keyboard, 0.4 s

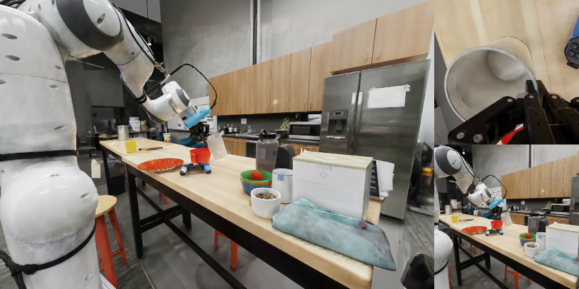R -62 123 874, 46 85 26, -76 53 -39, 7. Camera 269, -1 15 99, 100 4 0

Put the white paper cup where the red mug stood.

> d1 r9 s90 k1 e3 j3 x1
